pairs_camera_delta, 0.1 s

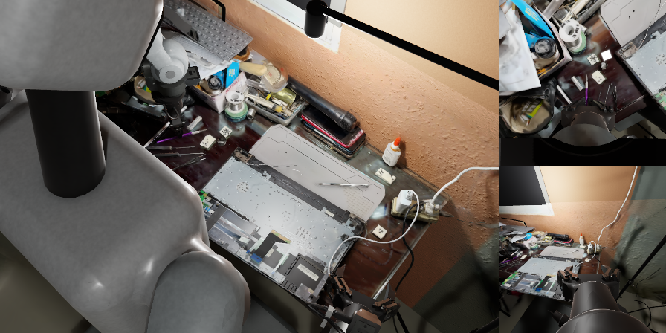R 226 213 975, 32 -34 88, 91 37 -19, 89. L -193 -87 1381, 1 52 86, 28 82 -50, 10. Camera 1147, 0 -52 -85

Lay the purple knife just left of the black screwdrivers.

R: position x=-8 y=+15 z=+10 rotation rx=+2.3 ry=-7.1 rz=+3.8 grip=-12 | L: position x=+0 y=+0 z=+0 rotation rx=+0.0 ry=+0.1 rz=-0.1 grip=+9
